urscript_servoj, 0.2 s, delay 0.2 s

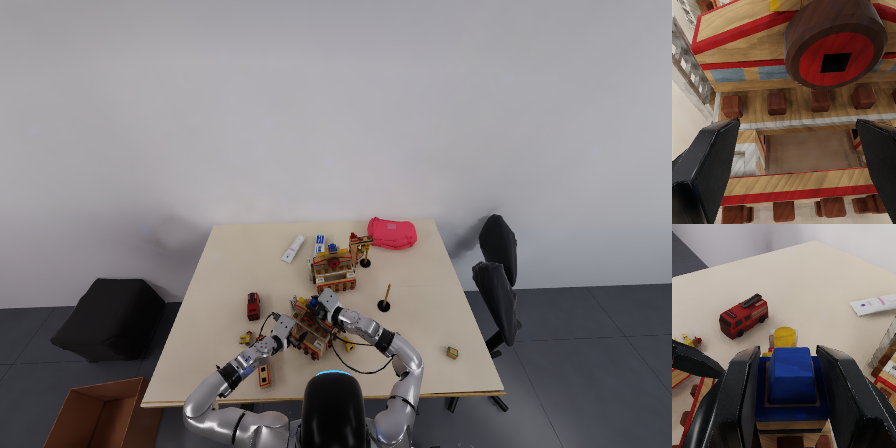R joints -80 -41 52 1 76 29 0, 364 79 192, 50 83 -25, 85 -52 0, 31. L joints -43 84 -40 -26 -83 22 7, 312 123 111, 70 -51 -51, -59 -80 -1, 66. Camera -61 -8 1004, 70 1 -72, 2 -100 1
servoj([-1.3969, -0.7112, 0.9070, 0.0129, 1.3327, 0.4974, 0.0021]) # right
rq_move(158) # right
servoj([-0.7486, 1.4581, -0.7055, -0.4588, -1.4462, 0.3905, 0.1175]) # left
rq_move(49) # left

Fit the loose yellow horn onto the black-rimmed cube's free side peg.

servoj([-1.3816, -0.7287, 0.8940, -0.0092, 1.3395, 0.5035, 0.0031]) # right
rq_move(95) # right
servoj([-0.8735, 1.6120, -0.6400, -0.5848, -1.5273, 0.5512, 0.0303]) # left
rq_move(45) # left
